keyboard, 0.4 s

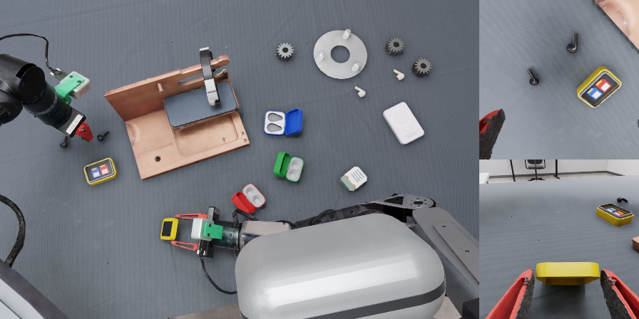R -138 970 85, -97 20 13, 13 -1 99, 47. L -359 870 293, 0 100 0, 86 0 -51, 98. Camera 1024, 0 97 25, 100 0 0

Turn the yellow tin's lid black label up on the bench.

R> d7 f8 s4 k2 l9 x2
